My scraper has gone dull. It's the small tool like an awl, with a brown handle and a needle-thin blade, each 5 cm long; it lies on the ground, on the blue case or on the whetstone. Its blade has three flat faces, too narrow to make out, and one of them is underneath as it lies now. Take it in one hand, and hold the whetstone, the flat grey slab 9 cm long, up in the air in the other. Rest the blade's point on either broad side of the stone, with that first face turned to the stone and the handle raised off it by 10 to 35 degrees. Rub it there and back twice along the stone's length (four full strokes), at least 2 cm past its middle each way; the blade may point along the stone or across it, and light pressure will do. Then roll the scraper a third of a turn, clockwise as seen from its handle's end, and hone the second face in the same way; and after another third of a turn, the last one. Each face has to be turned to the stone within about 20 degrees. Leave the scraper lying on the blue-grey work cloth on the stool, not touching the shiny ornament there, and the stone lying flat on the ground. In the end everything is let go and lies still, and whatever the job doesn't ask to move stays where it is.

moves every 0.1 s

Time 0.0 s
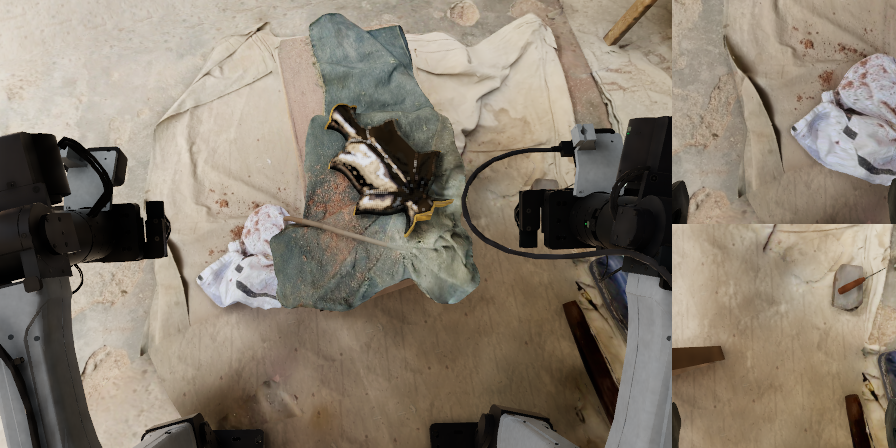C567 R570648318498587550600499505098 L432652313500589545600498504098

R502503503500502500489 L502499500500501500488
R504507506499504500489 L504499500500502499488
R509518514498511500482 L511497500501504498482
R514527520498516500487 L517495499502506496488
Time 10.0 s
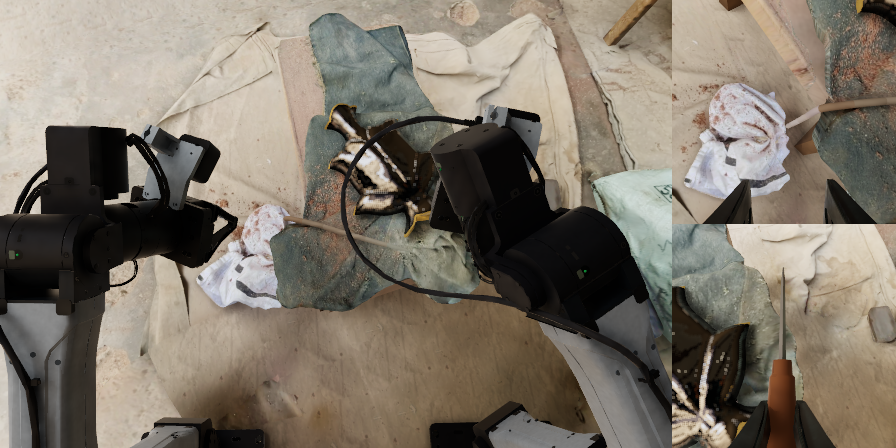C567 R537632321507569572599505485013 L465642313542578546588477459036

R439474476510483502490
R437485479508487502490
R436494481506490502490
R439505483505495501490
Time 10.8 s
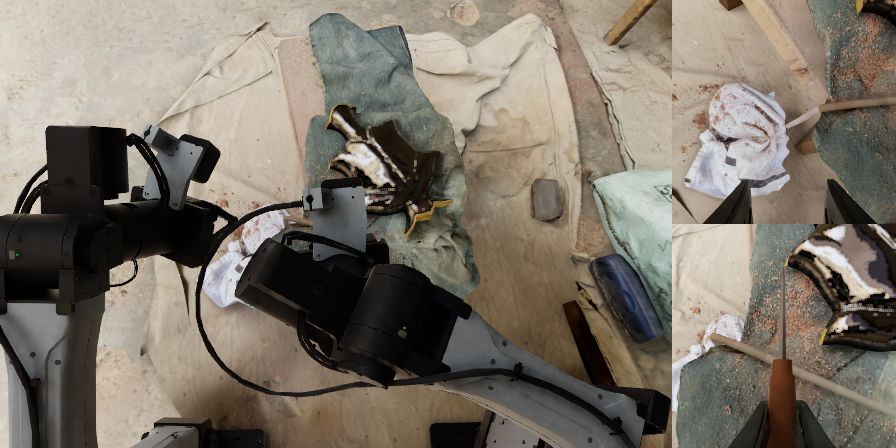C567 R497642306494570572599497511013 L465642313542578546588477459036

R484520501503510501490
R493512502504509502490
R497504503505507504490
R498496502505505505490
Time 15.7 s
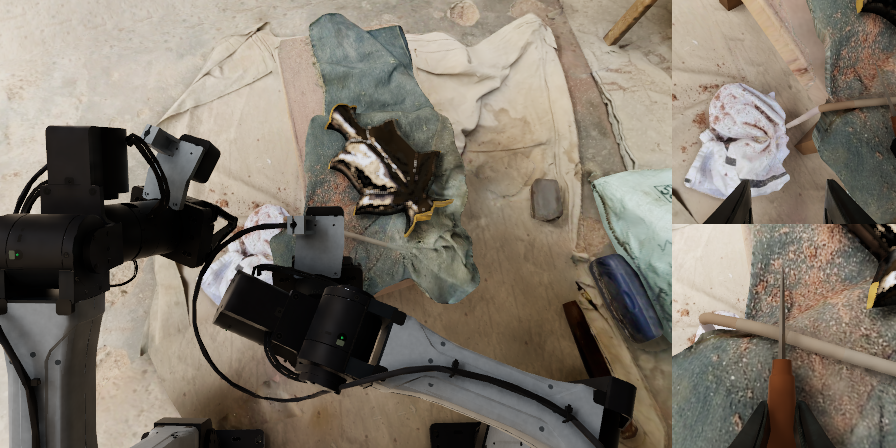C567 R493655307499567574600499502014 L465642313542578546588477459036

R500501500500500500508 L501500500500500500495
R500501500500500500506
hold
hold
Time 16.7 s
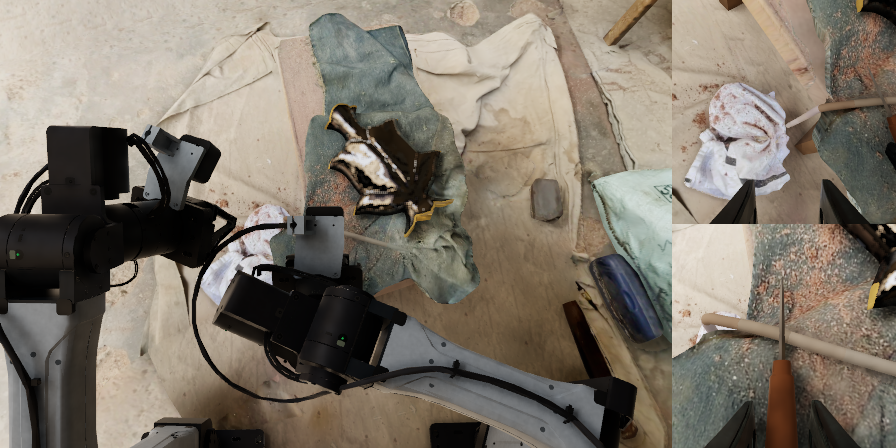C567 R493655307499567575600499502027 L465642313542578546588477459032

hold
hold
R500498499
R500495497
R500489495
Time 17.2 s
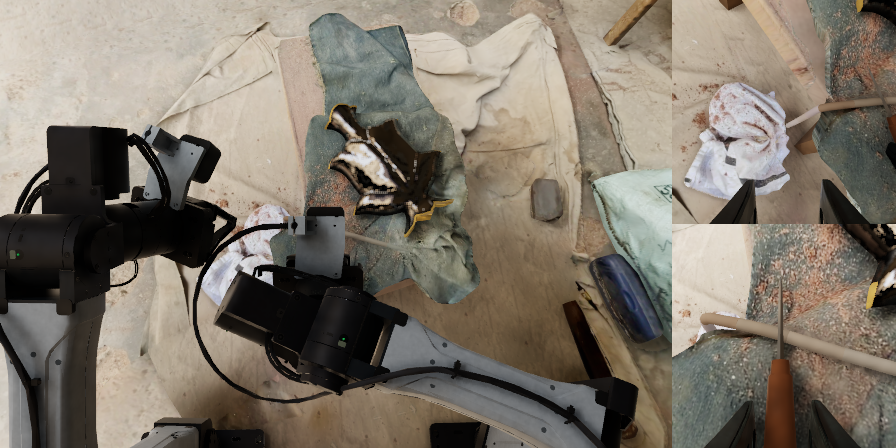C567 R494655307499567574600499502027 L465642313541578546588477459032

R499484493
R501481494
R503484495
R515483494500500499500
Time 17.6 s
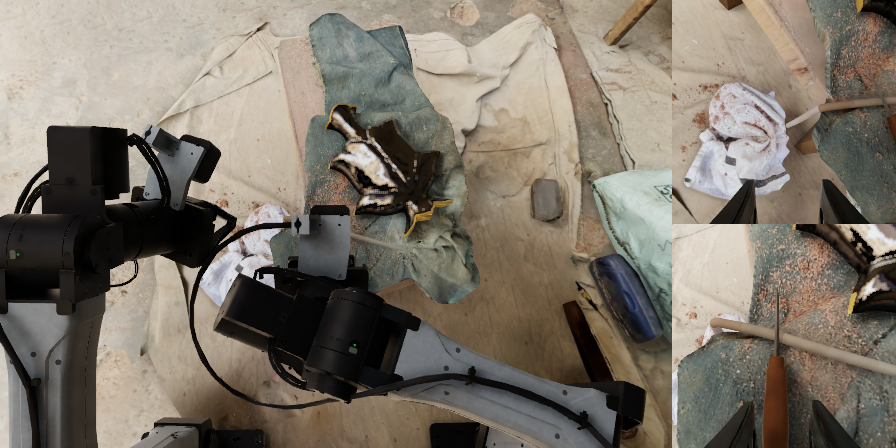C567 R495650305498567575600501502027 L465642313541578546588477459032

R525478492500499500500
R544471490500499502508
R559465489500499504508
R571472490500499504511
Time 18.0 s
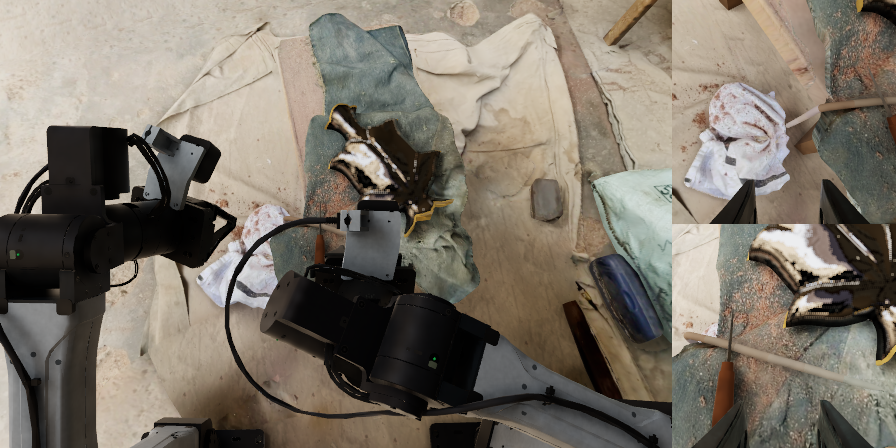C567 R509640303495564576600507501036 L465642313541578546588477459032

R574483492498499502507
R570497498497500499510 L502499499
R563502505497500499506 L504500498500498501500
R553508516498500498510 L510498494501495503500
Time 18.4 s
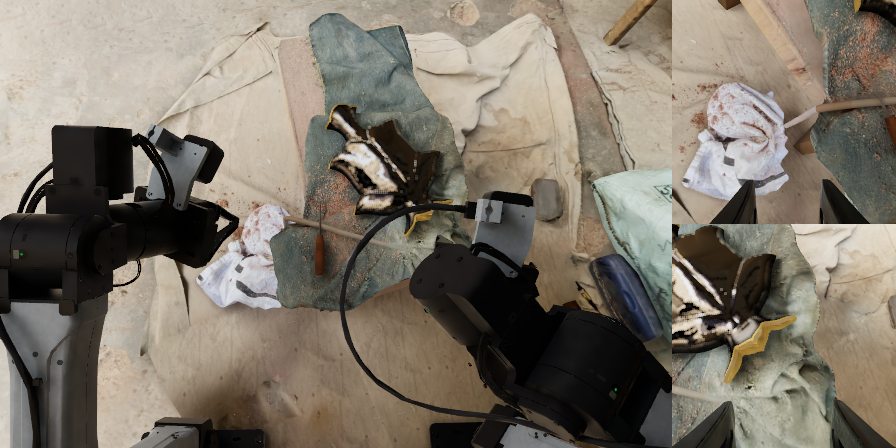C567 R538636304501564577599510490048 L466642312541579546588478459032

R544508526500499498507 L514496491502492505500
R536509536502497497510 L519494487504487506500
R533510543503495497506 L519494486506482507500
R532515547504493497509 L519496486507478507500
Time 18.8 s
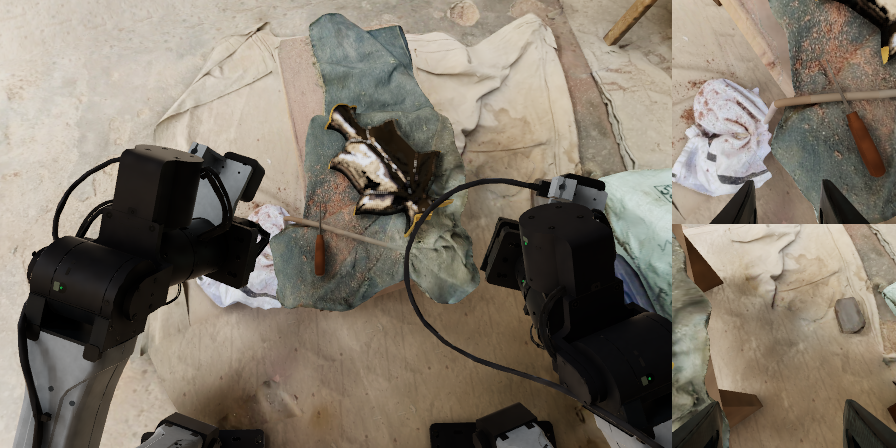C567 R558642311514565575597506477060 L477642306534580549591485461032

R534518548505491497507 L516497490508475507500
R532528548505489498510 L514497493511473506500
R530534547506487498507 L512497494513471505500
R524541546507485499510 L511499494515471504500
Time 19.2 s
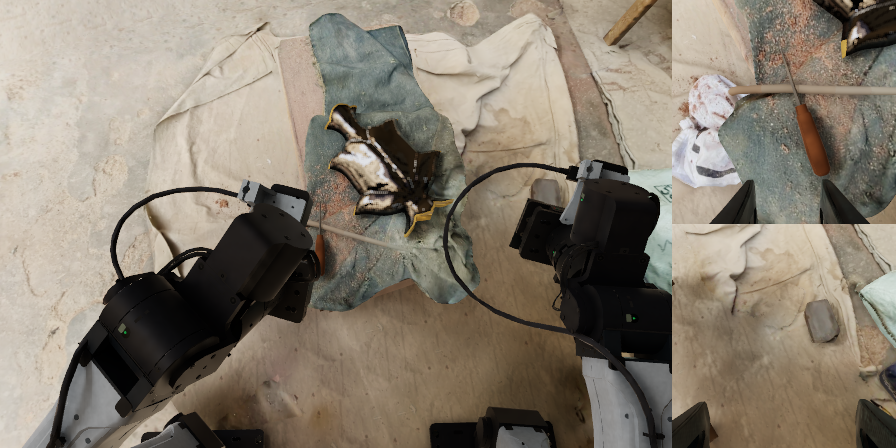C567 R574657322517568571597502474072 L488642299522578559596494472032

R521543546509484500507 L509500494517471503500
R518544546510484500509 L506502496516473503500
R518544547511484500506 L502502497516475504500
R519543546513484499508 L498499500515478503500
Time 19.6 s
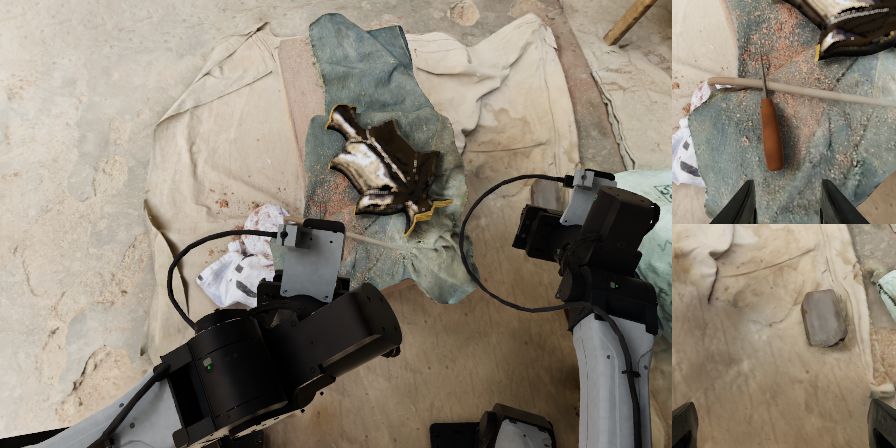C567 R582679330511570570598504481083 L496644295510570571599498488032

R521542546515485498505 L496498500515482503500
R524540544516486496500 L493498503512486503500
R526537543517487495500 L491499505509490505500
R527529539517488493500 L489499506507492505500
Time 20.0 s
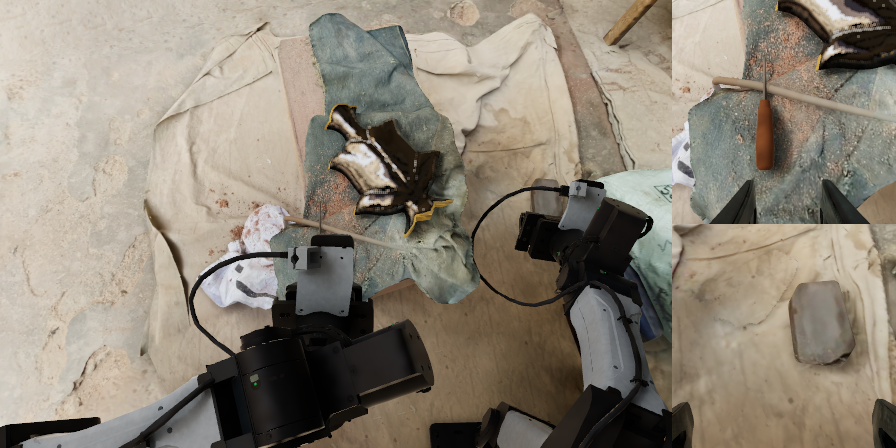C567 R590700338505568573599506487086 L498644294503563577600498498032

R527524535517489492500 L490500505505495506500
R522514530517490492500 L491500504504496506500
R519510527515491493500 L491500504503497506500
R511503522513492494500 L491500504503498506500
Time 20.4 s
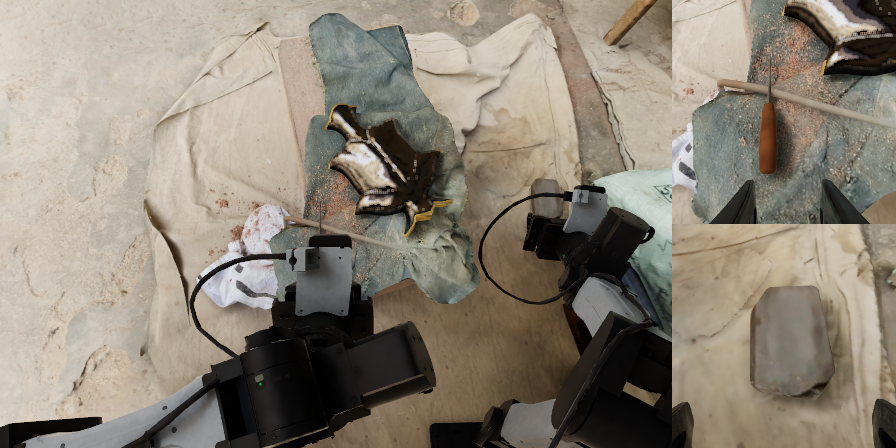C567 R598710344506562578600502491086 L498644295501562578600497501032

R506499519511493495500 L491500503503498507500
R502495515509494497500 L493500503502498506500
R499495511507494498500 L495500502502499504500
R498497508505495499500 L497499501
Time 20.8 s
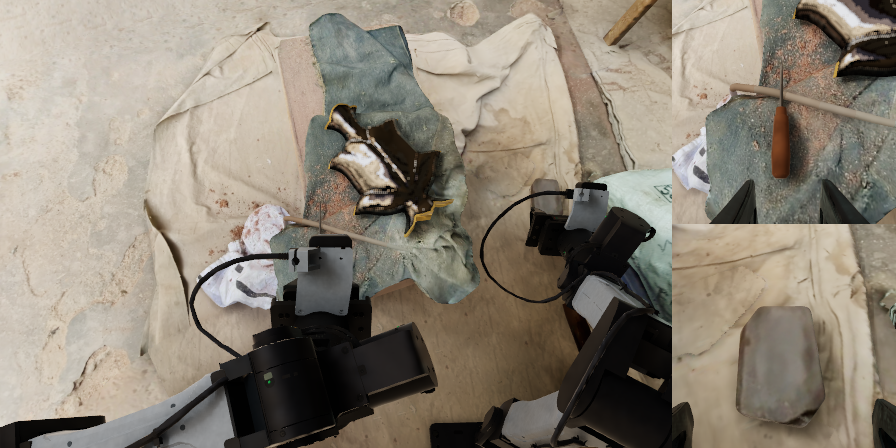C567 R599710346507558581600499492086 L496644295497561580600503502032

R497499507504495500500 L498498501
R497500506503495501500
R497501505503495501500
R497500504502496501500
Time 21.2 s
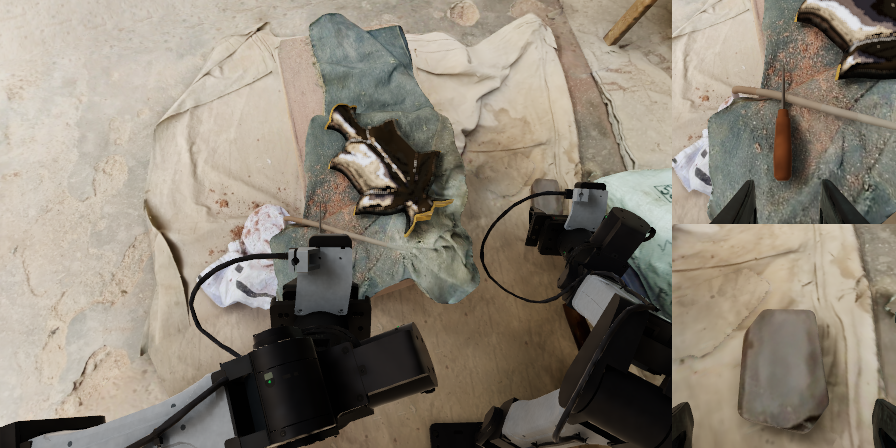C567 R599710347504557582600500495086 L496644295496560580600503502032

R498498504502497500500
R499497503
R500498502
R501498501
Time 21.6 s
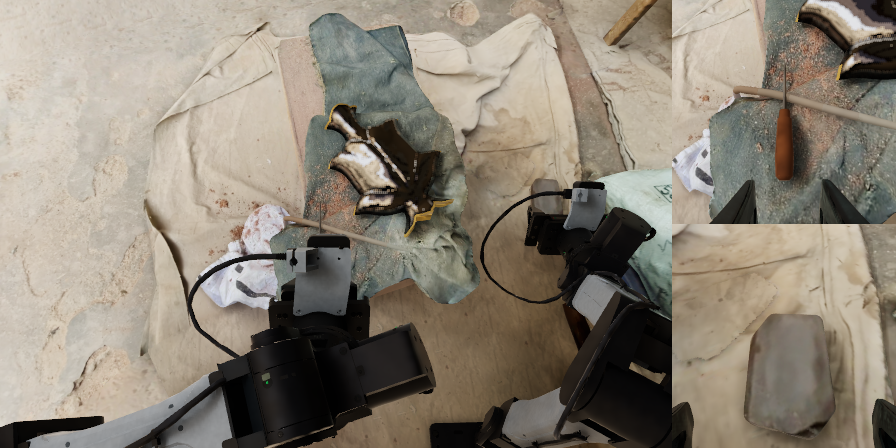C567 R598710348502555583600500497086 L496644295496560580600503502032

R501499501
R502499501
R502499501
R502499501
R502499501
hold
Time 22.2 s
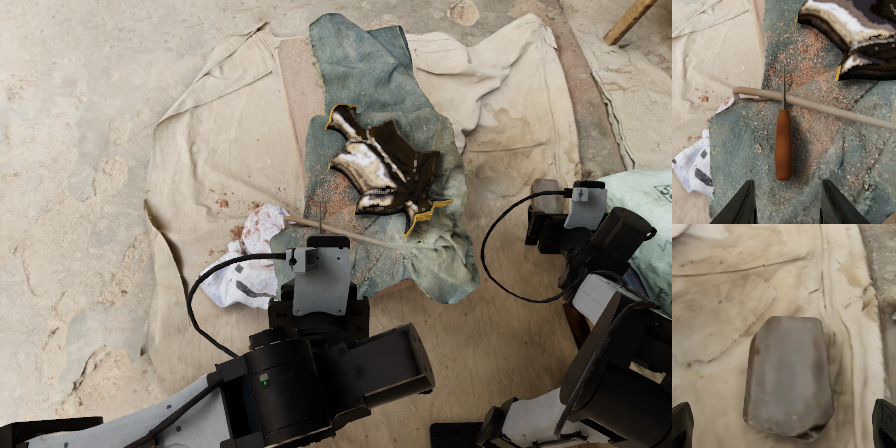C567 R598710348502555583600500497086 L496644295497560580600503502032

hold
hold
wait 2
R500503501 L500503501
R500505503 L500505503
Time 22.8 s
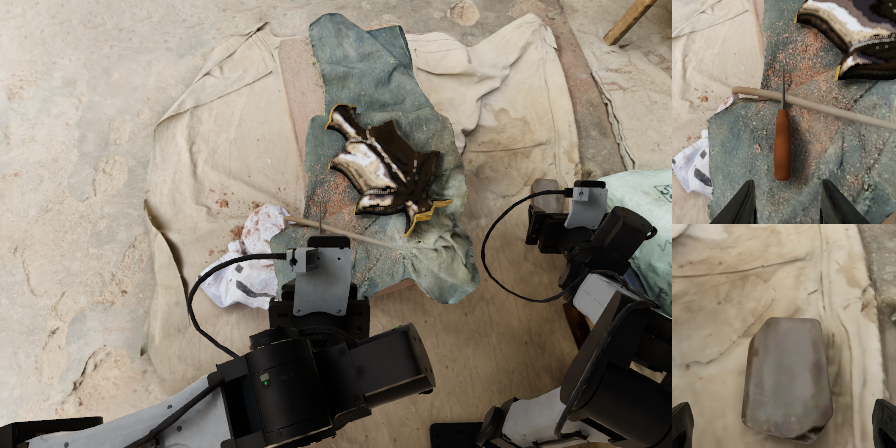C567 R599710348502555583600500497086 L496644295497560580600503502032

R501506504 L500506504
R501505506 L500505505
R502503507 L500505506499500499500
R503502507 L500505505
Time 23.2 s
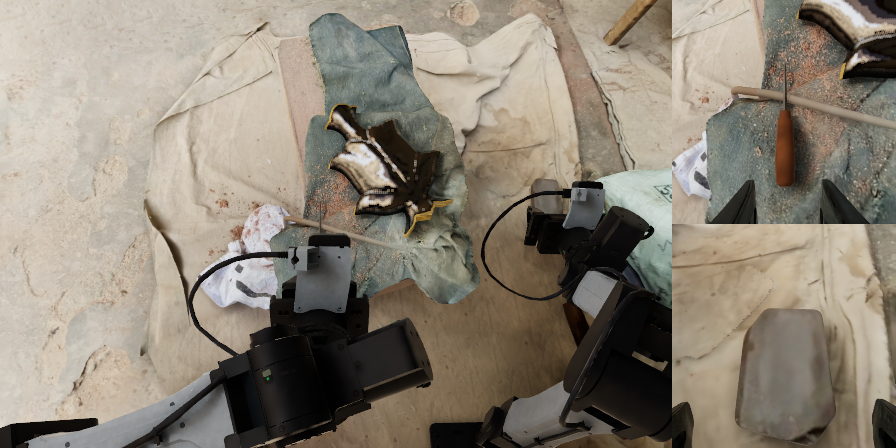C567 R599713349502557582600501497086 L495646297496559580600504502032

R503502507 L501506505498501498500
R502502508 L501507505497502498500
R501502508 L501506504498502498500
R501502508 L502506504498502498500
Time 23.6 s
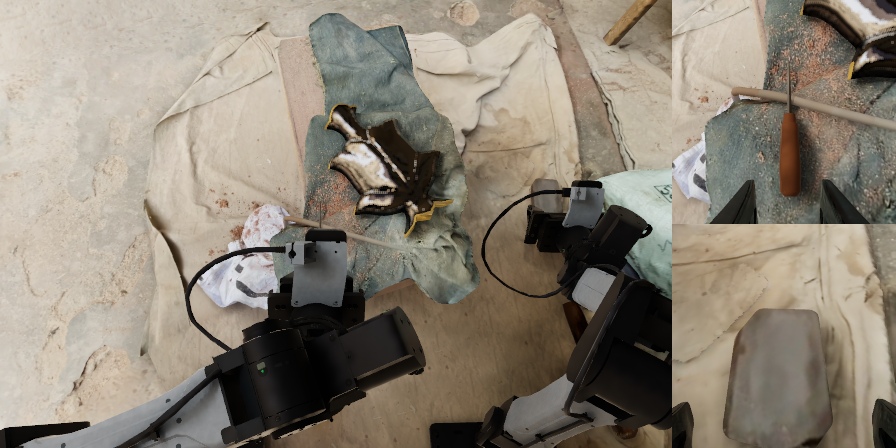C567 R600715350502557582600501497086 L495648298497560580600504501032

R500503508 L503507504498502498500
R499502508 L503506505498501498500
R499503509 L503506505498501498500
R499503509 L503506505498502498500
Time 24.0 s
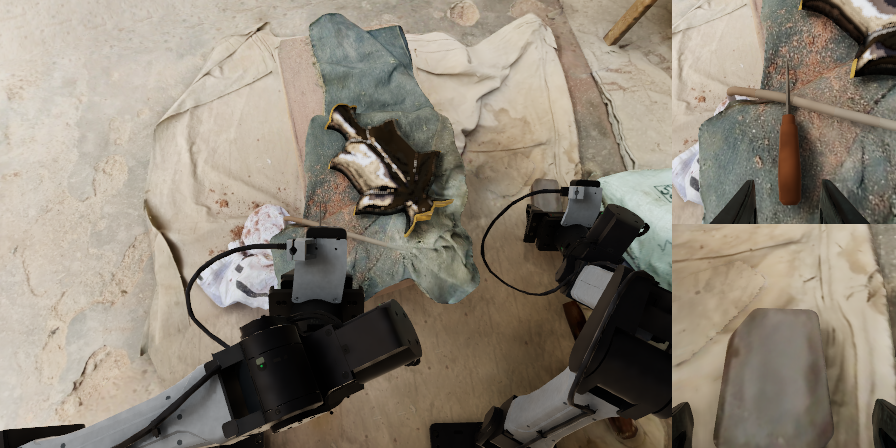C567 R600717352502557582600500497086 L495650300497561579600504501032

R499503509 L503506505498502498500
R498503508 L503506505
R498503508 L504506505
R498503508 L504506504
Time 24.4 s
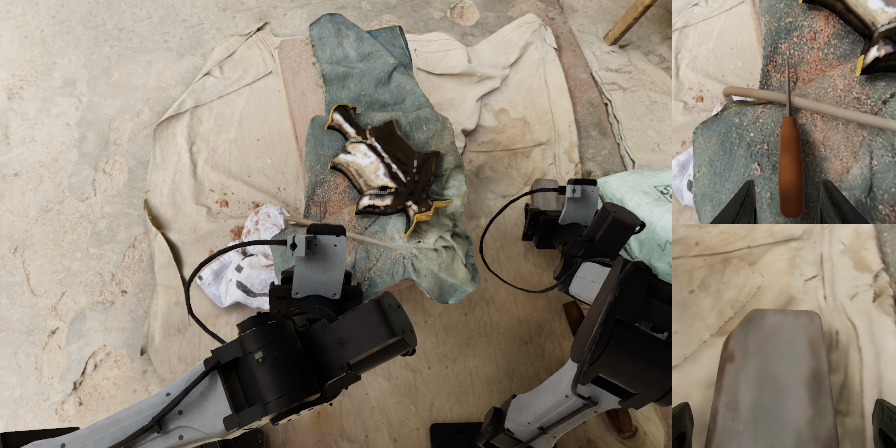C567 R601719353502556582600500497086 L494653301497562579600505500032

R499503509 L504506505
R498504509 L504505505
R498503508 L503505505
R498503508 L503505505
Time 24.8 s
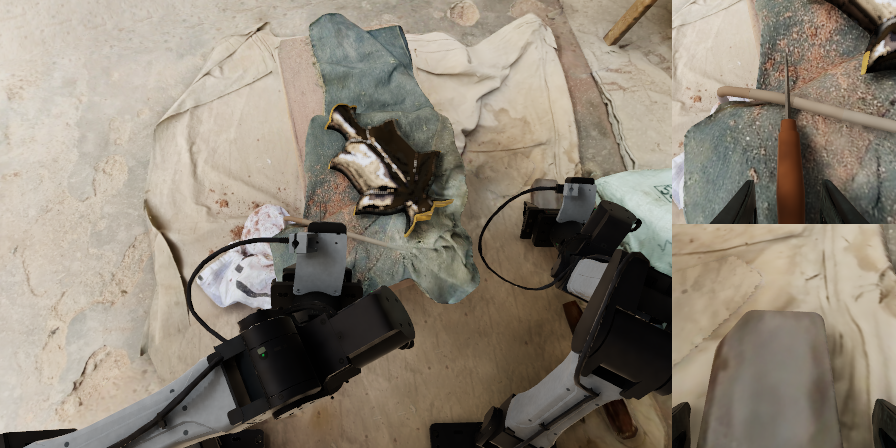C567 R601721355502556583600500497086 L494655303497562579600505500032

R498504508 L503505506
R498503509 L503504506
R498503507 L504505506
R498502507 L504505505500501497500
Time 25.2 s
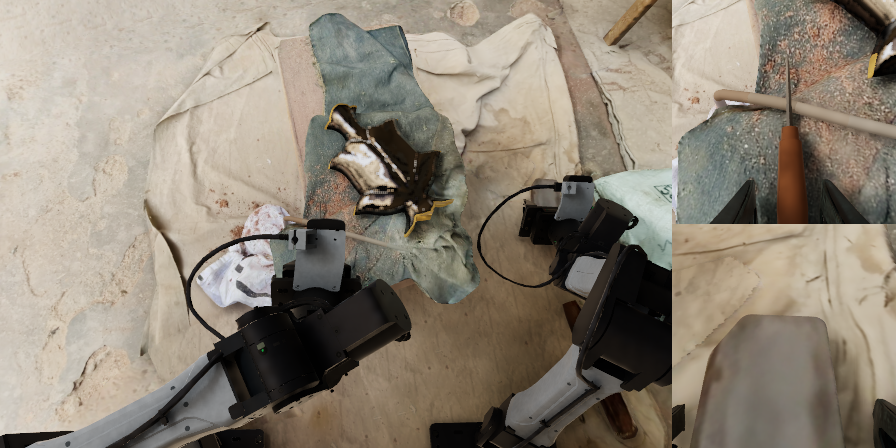C567 R601722357503556583600500497086 L494656304498561579600504500032

R498502505 L504506505
R497502504 L504509506
R496502502 L504511506
R496502502 L503512506
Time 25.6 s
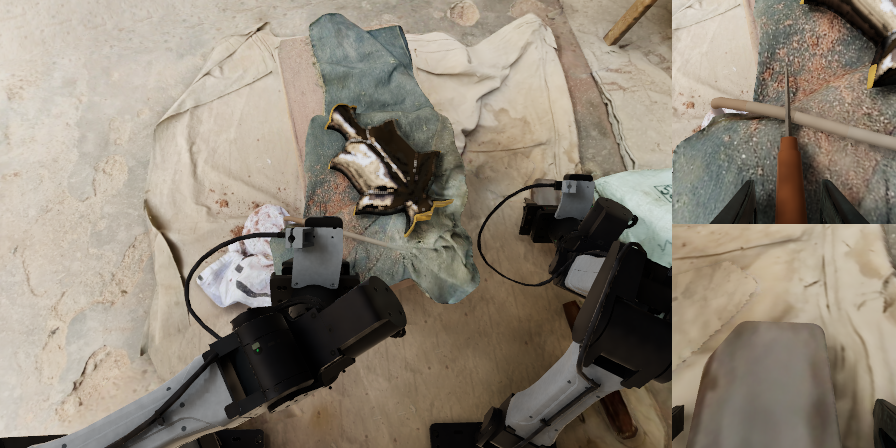C567 R601722358503555583600499497086 L494656306499560580600501500032

R500500500 L500500500500500500500
L500500500
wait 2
R496500500 L499501496
R493500500 L500501492
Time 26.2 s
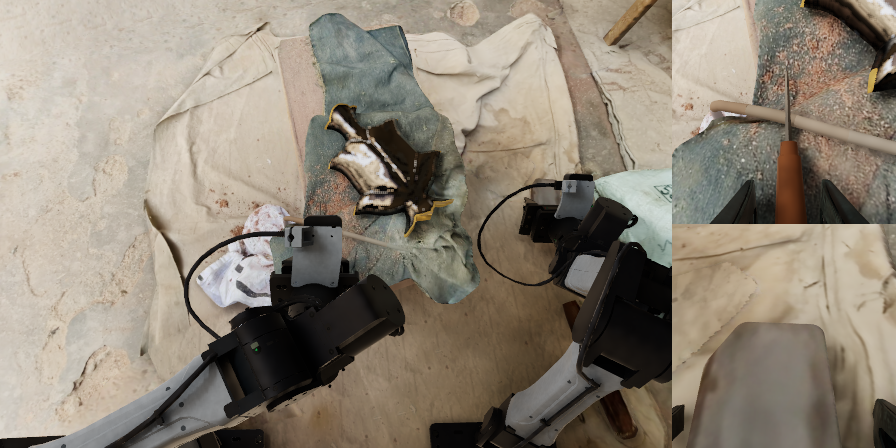C567 R601722358503555583600499497086 L494656306500559581600501500032

R493500499 L499501493
R494500499 L498501494
R496500498500500500460 L498501496499500500468
R496500498500500500460 L499501496499500500468
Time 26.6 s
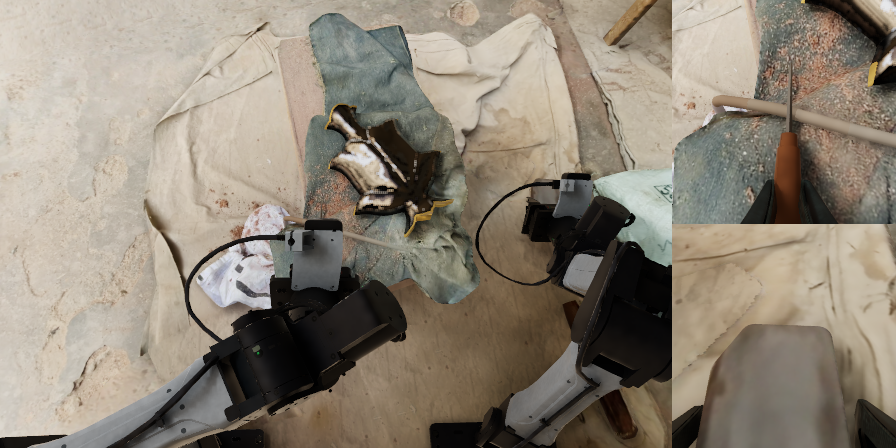C567 R600722358503555583600500497063 L494656305499559581600502500013

R496500498500500500460 L499501497499500500487
R498500497500501500460 L500500497500500499487
R498500497500501500460 L500500497500500499487
R498500497500500500460
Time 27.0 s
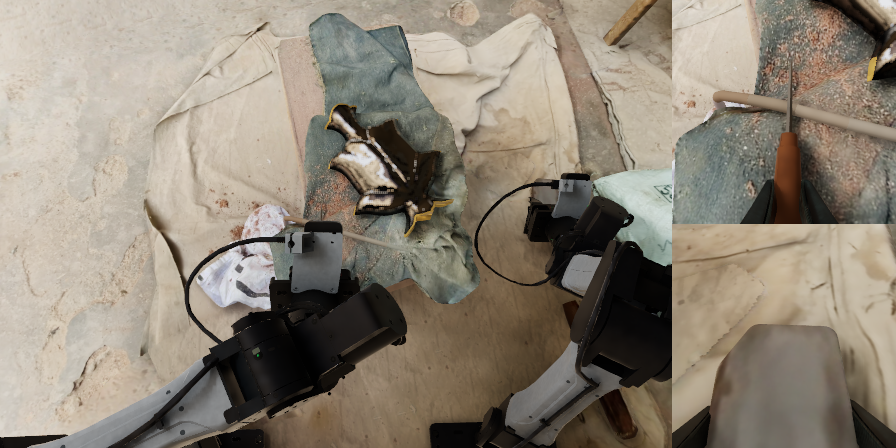C567 R600722358503555584600500496058 L494656304499559581600502500013

R498500498
R498500498
R497496497 L500496501
R496491496500500502490 L500493500
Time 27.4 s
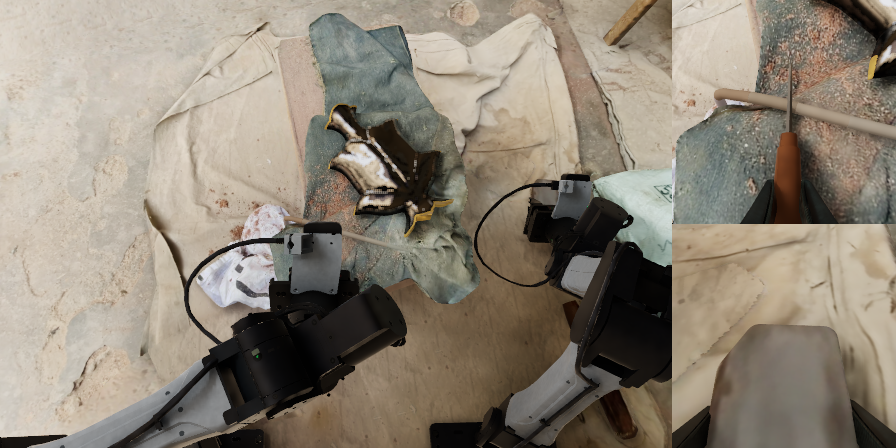C567 R600722357503555583600500496058 L494656304499559580600501500013

R491477495502500505490 L499486500499501496490
R486463496505500508490 L499480499498502493490
R477443498510500513490 L500472500497505487490
R470426502516499517490 L500468500496507482490
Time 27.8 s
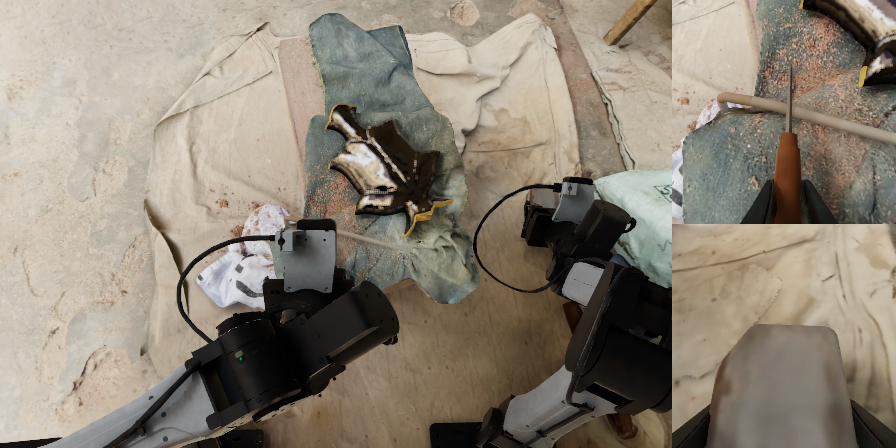C567 R595714353501556583599508493058 L493652304504561579600495499013

R462417502519499521490 L501467501495509479490
R458416501520498523490 L507466501495511477490
R456419499519498525490 L514464501495513475490
R457420498519497526490 L518462502496515474490
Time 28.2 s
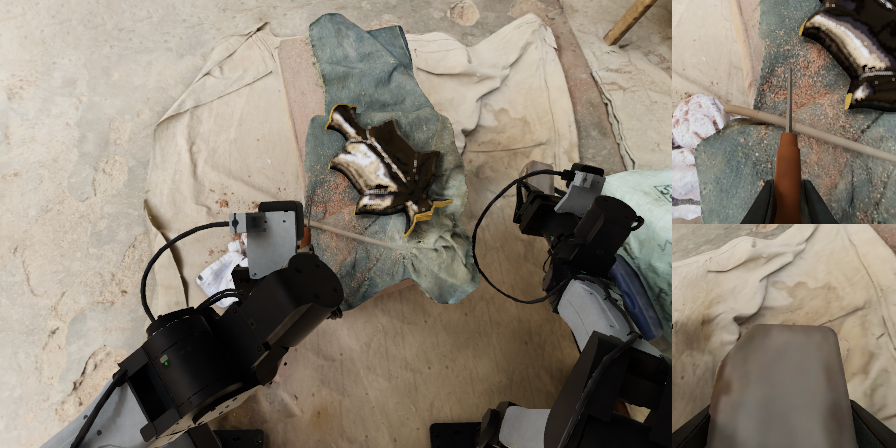C567 R583691351492540591595529496058 L491644304521563575597475495013

R459419496519497526490 L521460501497516473490
R462417495520497525490 L523458500498517473490
R464415493520497525490 L525457500498518473490
R466413490520497524490 L526456500499519473490
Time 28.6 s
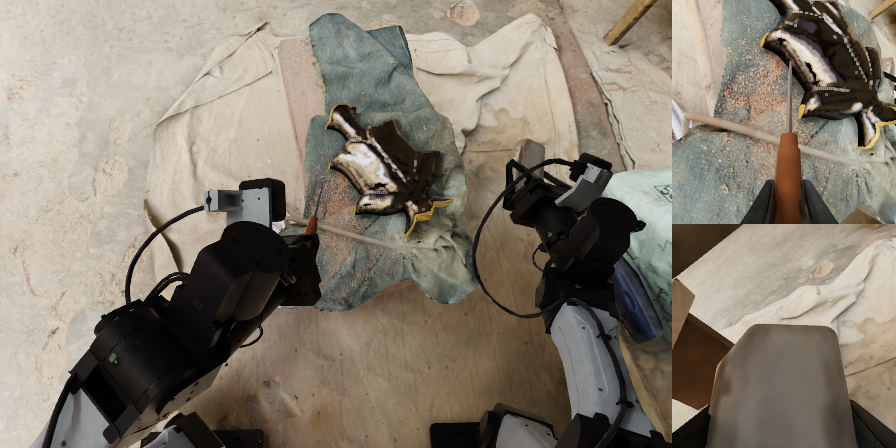C567 R571669348483523596585552503058 L493637304541560568587453489013

R468412486519497524490 L526456500499519474490
R469409484519497524490 L527457499500519474490
R469407481520496524490 L528456500500520474490
R469403478521496524490 L528457502500519474490
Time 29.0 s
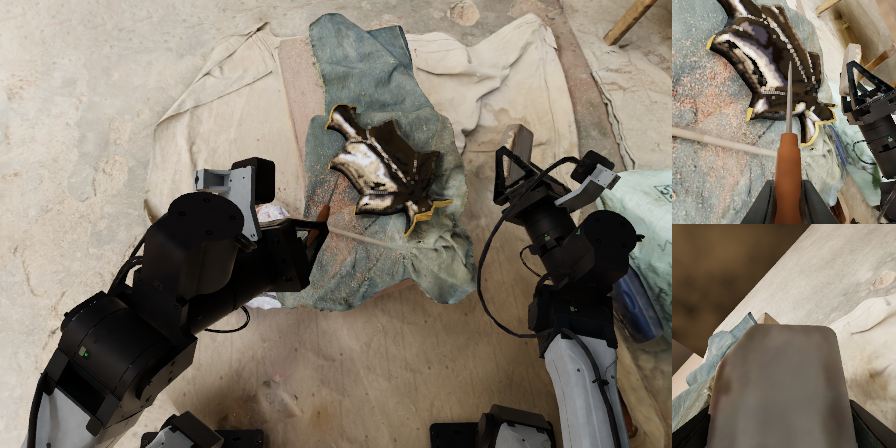C567 R560650342475506597570570514058 L497629305561553559574435483013

R467404474521496524490 L528454503500520472490
R464405472521495525490 L527451502501520471490
R462409470522493526490 L524446501501521470490
R462412469522493527490 L522443500502522470490
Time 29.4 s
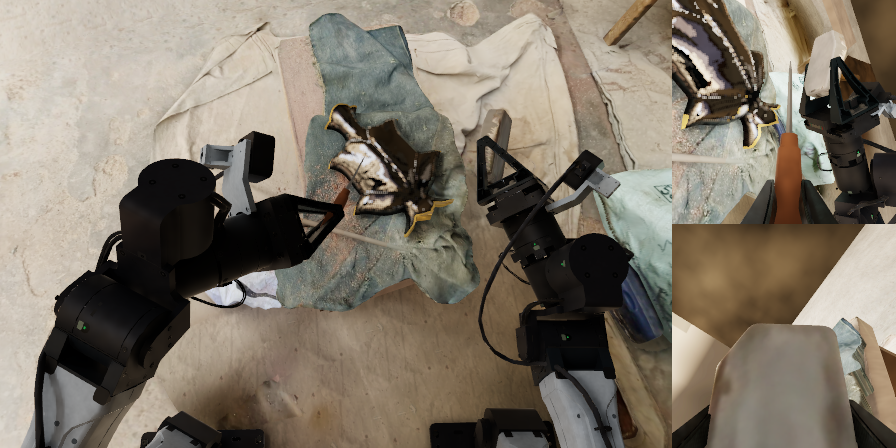C567 R545631333466488593549583528058 L501622307578539548554418480013

R463415468523493529490 L518441499502523471490
R464413467525493530490 L514440498502524472490
R470415467525494531490 L510443496502524475490
R477418467524496532490 L507448495502523478490
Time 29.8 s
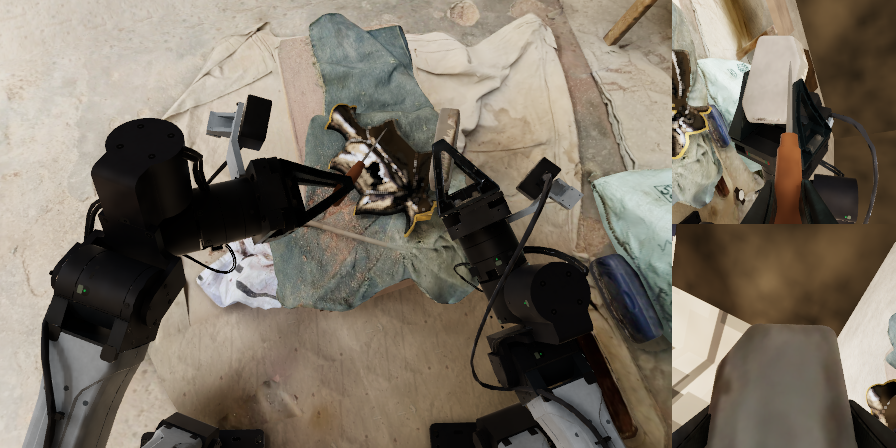C567 R527618325459471586523588541058 L504611309592521534529407479013

R487427472522499529490 L506456493503521483490
R493436476519500527490 L506463492503519486490
R502445482516502522490 L506470492505515490490
R506451484514503518490 L506476493506511492490
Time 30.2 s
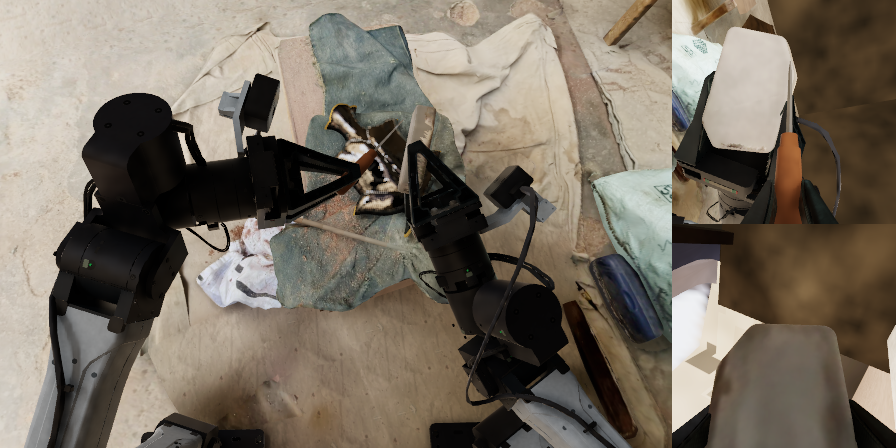C567 R520611321463458583505588547058 L506605308597511521515403480013

R511455487513503514490 L504479495507508495490
R512459487512503511490 L503482496507506496490
R512462489511502508490 L501484498507505496490
R510464489510501507490 L501487498507504497490
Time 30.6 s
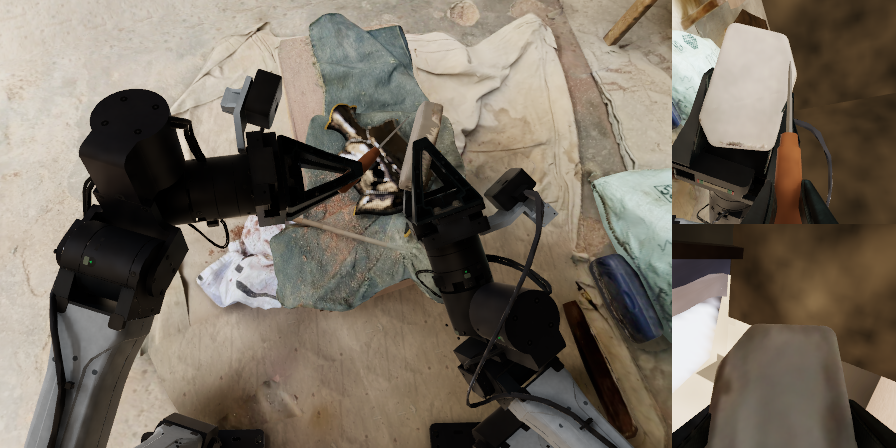C567 R520608320467454583502587549058 L506603308598509519513403480013

R508465489510500506490 L501487499507504497490
R508466489510500506490 L501488499507504497490
R507471490509500506490 L501489499506503498490
R505482493506500504490 L500492499505502498490
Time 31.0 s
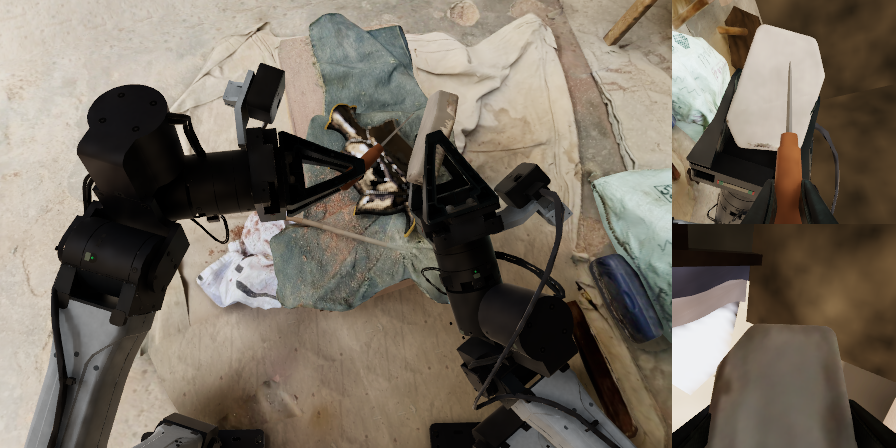C567 R522600318470447579497583555058 L507601307598507516511404476013

R502494498 L500495499503501499490
hold
R498503503
R498504502
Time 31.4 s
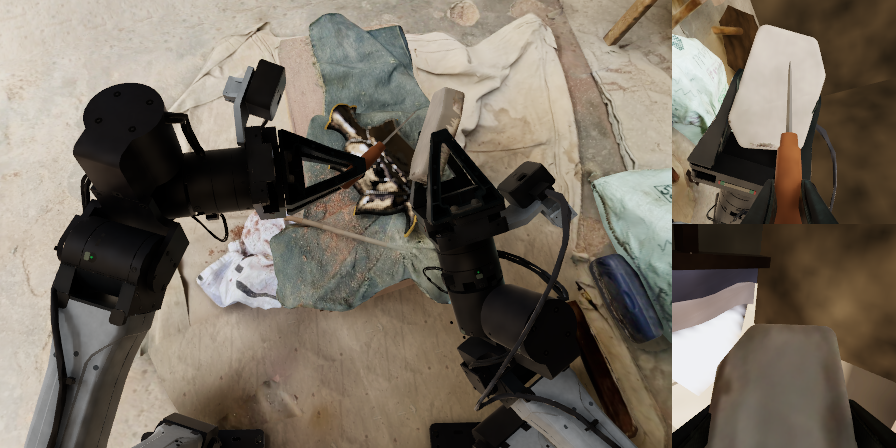C567 R523599317471445578496582557058 L507600307599506515510404473013

R499503501
R500502501
R500502501
R499502500
R499502500
R499502500
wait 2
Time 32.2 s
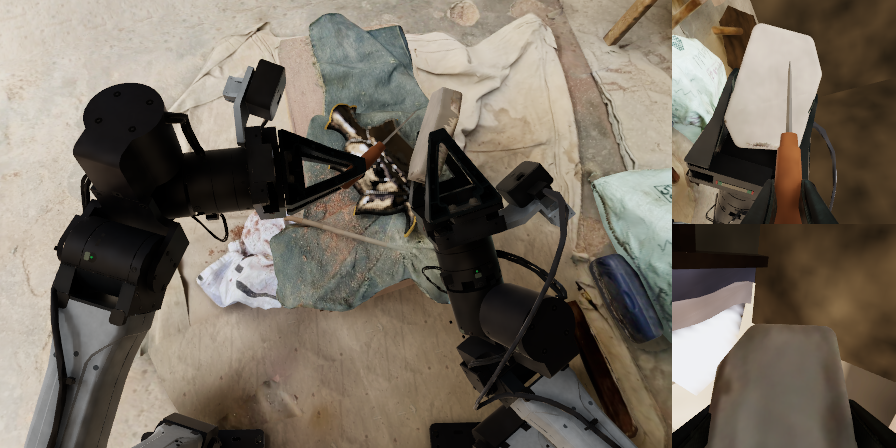C567 R522600317470446578496583556058 L507600307599506515510404473013

hold
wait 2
L502505502
L505510503
L507511503
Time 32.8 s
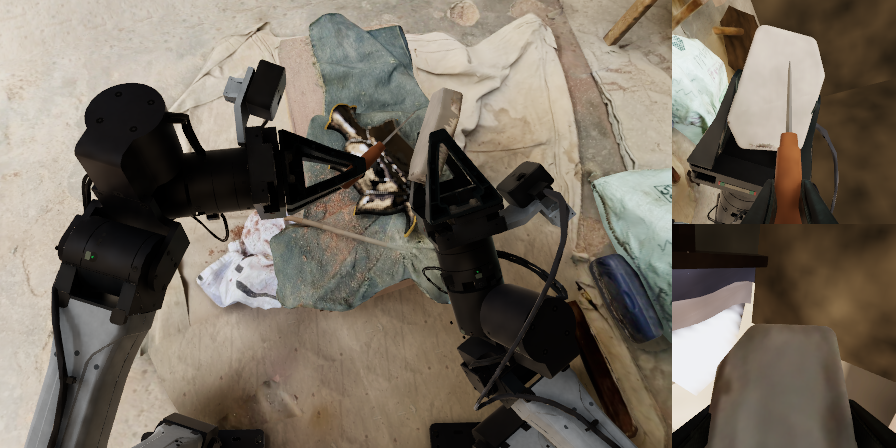C567 R523600317470446578496583556058 L507601307599506516510404474013

L507511503500501500490
L507505500
L508502499
L508503499
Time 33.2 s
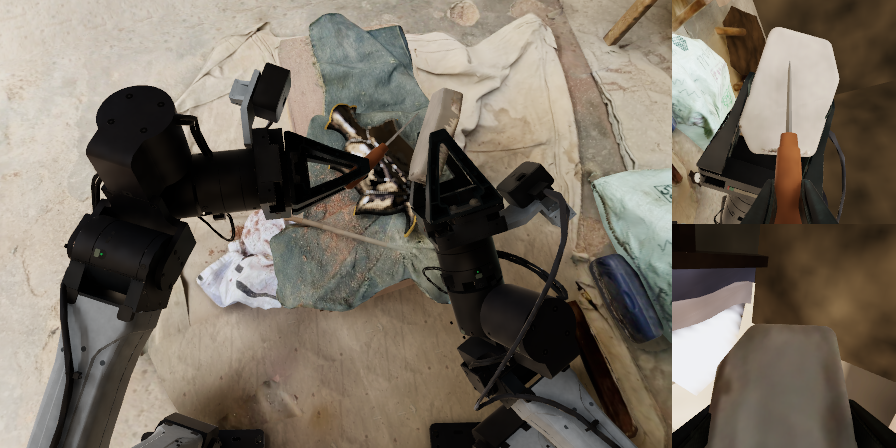C567 R523600317470446578496583556058 L508602308599506516510404474013

L509504499500502500490
L508505500
L509505500
L509505501500502501490
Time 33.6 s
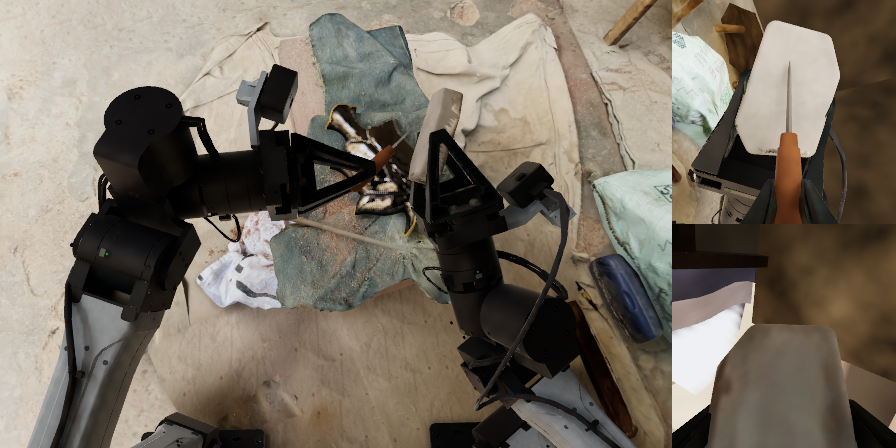C567 R523600317470446578496583556058 L509602307599506515510404473013

L509505500
L509505501
L500500500500500500490
L500500500
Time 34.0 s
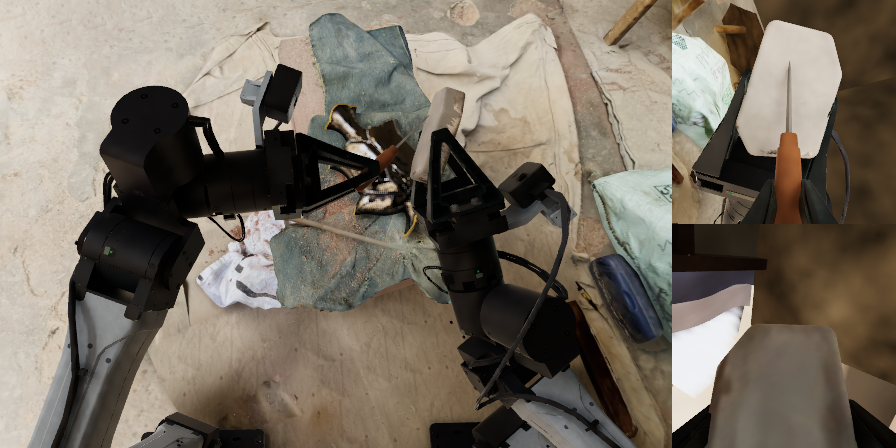C567 R523600318471446579496583556058 L510603308599507515511404472013

R498500499
hold
R499500500 L505498502
R500500500 L509496505
L509495508
L509495509
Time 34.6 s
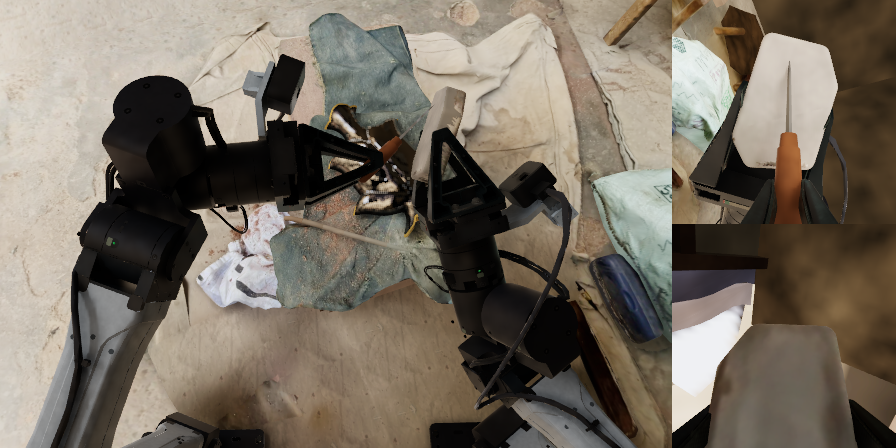C567 R523600318471445579497583556058 L511601310599506515510405472013

L506500502
L504504496
L500509487
L497514479499502501490
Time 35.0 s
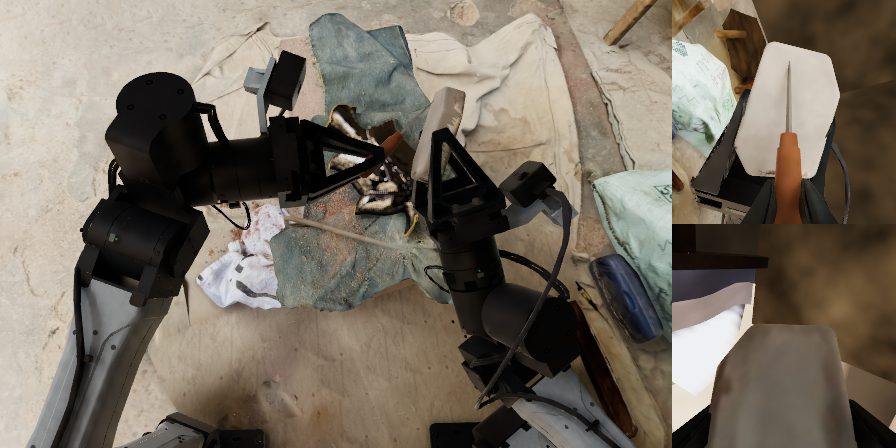C567 R523600318470445578496583556058 L511602310598507516511405472013

L495517471
L494518466499503500490
L494518466499504500490
L494517467500504500490
